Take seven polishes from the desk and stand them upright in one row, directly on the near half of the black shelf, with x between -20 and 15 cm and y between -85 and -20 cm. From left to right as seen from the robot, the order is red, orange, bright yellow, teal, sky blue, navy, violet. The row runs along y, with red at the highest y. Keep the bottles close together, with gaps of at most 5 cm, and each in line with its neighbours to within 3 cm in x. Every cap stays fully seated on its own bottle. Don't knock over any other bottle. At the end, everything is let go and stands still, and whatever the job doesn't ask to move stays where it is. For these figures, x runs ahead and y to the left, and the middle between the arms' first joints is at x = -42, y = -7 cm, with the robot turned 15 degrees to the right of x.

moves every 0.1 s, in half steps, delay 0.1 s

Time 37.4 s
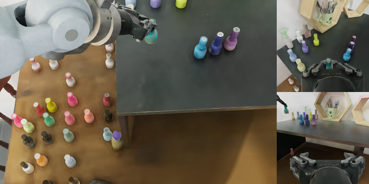C562 R608674308461529588591498541102e583684179 L512643369553567553571500429016e392579286

L585550488
L554556493
L539554490
L518540496
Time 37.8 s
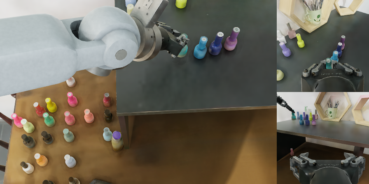C562 R608674308461529588591498541102e583684179 L528652366554567552570500428016e405578294

L512532497
L504520500
L504514498e512490499
L502506498e510486497
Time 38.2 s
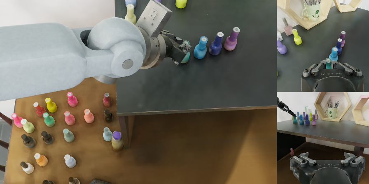C562 R608674308461529588591498541102e583684179 L530658366554567552570500428016e407580297

L502502496
L502502496
L502502496
L502502496
L502502496
L502502496
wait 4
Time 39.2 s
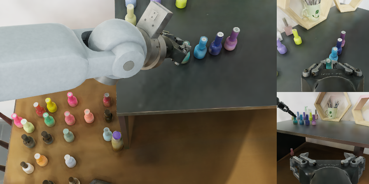C562 R608674308461529588591498541102e583684179 L530659366553567552570500428016e408579296

L500500500500502500518
L500500500500502500518
L498498502500500502515
L500496504502500500505
L494488499
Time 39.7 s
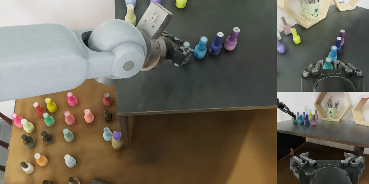C562 R608674308461529588591498541102e583684179 L530659366554567551569500428032e408578296

L485482491e490480483
L468476481e473476470
L453472474500498500500
L423476469498490500500
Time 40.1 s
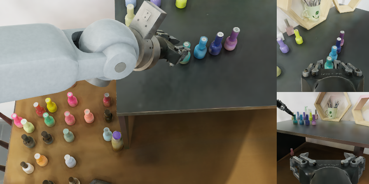C562 R608674308461529588591498541102e583684179 L525655364554566552569500428033e404576292

L404482467500484502500
L388498466500476502500
L382508467500472500500e413528446
L379524469498468500500e417544453
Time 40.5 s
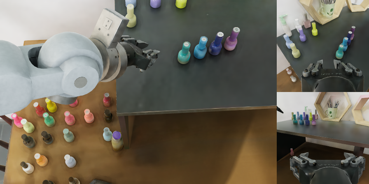C562 R608674308461529588591498541102e583684179 L504652359545566560579501439033e390575281

L383534473498464500500
L389550476498460500500
L388558480498458500500
L392570482498456500500e465554493
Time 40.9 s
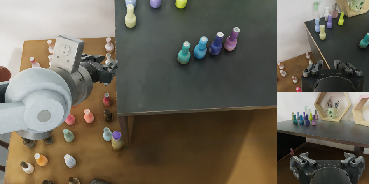C562 R608674308461529588591498541102e583684179 L479659356526566570593500464033e377582274

L396578484498456500500e475560508
L406586485498456500500
L409588490500456500500
L415598492498460500500
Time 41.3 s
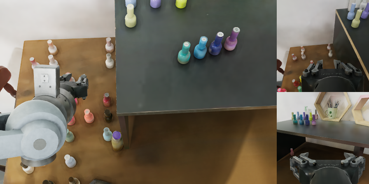C562 R608674308461529588591498541102e583684179 L458674354502566575600500497033e373592275

L419602493498460500500e509554535
L422606499498464502500e512558539
L426610501498466500500
L432608504498472500500
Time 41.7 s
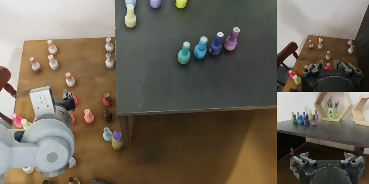C562 R608674308461529588591498541102e583684179 L441695353482567572597499525033e375602282

L438606506498478502500
L455590508500488502500
L467578509e494554503
L481556508e492548497
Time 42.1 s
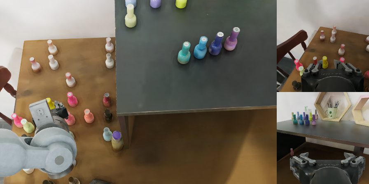C562 R608674308461529588591498541102e583684179 L431715354473567569593500536033e377611287

L484540505
L497514508
L498504504
L500498504
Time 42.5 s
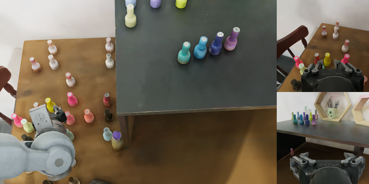C562 R608674308461529588591498541102e583684179 L429721354472567569593500537033e377617287

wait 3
L495510514
L490522525
L481538538
L478546546
